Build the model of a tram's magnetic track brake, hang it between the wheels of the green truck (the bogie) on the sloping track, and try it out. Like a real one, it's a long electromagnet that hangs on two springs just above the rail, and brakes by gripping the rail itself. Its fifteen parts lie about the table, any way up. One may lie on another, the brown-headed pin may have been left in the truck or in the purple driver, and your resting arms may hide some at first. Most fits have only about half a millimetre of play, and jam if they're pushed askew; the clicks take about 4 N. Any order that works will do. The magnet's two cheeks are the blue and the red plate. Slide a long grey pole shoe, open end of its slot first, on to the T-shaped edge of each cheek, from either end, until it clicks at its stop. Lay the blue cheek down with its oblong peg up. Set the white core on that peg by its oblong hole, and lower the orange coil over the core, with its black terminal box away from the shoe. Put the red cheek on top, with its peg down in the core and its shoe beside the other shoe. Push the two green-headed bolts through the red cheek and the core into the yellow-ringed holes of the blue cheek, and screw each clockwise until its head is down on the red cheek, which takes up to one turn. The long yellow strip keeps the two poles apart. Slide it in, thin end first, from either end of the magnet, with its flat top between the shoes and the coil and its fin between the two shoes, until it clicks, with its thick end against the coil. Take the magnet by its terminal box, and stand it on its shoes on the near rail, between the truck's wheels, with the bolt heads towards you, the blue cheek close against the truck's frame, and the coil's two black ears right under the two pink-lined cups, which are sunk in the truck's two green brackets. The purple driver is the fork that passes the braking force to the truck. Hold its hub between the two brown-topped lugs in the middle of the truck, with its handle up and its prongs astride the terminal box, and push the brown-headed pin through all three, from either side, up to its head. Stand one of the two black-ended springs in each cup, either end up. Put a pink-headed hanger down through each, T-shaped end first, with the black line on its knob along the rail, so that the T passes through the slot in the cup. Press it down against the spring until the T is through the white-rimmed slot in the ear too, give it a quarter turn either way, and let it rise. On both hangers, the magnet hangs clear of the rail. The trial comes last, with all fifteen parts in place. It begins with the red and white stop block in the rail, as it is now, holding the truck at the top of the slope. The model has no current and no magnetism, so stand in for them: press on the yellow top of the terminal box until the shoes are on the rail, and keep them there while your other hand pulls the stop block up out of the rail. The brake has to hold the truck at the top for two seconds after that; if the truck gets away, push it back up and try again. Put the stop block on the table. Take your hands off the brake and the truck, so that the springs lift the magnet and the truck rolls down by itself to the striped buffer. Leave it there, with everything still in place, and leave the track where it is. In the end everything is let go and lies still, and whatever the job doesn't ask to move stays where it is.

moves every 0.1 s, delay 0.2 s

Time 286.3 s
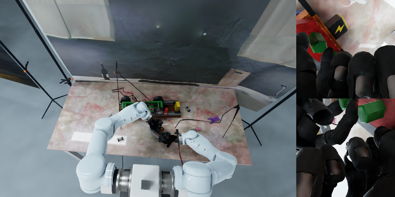C556 R520802364453579540588542520000e600726303 L513798382503600501590498456029e431718345

L500493495498453499500
R500500500 L501495496499451499500e481545448
R500499500 L498497495498464499500e490532462
L497498494497460500500e501532460
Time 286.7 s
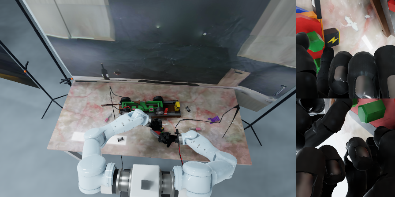C556 R520802364453579540588542520000e600726303 L514797383502600502600498507029e418729333

R499500500 L499499497498453500500
R499501500 L506498493498452498500
L507499493498453498500
R499502500 L506503494498457499500
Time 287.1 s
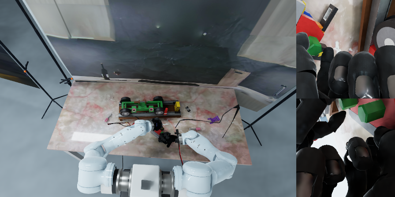C556 R520802364453579540588542520000e600726303 L511796384500600502574499567029e420742318

L507506494498463499500
R499501500 L504507496498472499500
R500500500 L504506497498478499500
R500499500 L501504499499488500500
